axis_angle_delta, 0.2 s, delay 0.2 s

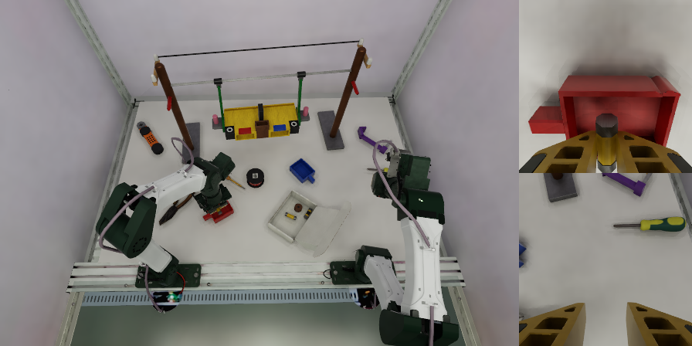R 212 -346 214, 62 -13 -77, -19 -98 0, 24. L 212 160 45, -1 0 -100, 52 -86 0, 11. Camera -172 10 950, 50 0 -87, -1 -100 -1

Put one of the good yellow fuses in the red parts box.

right gripper: 2.4
left position: 0.3 0.1 -1.5; rotation: -0.55 -0.82 0.13 0.8; gripper: 0.0
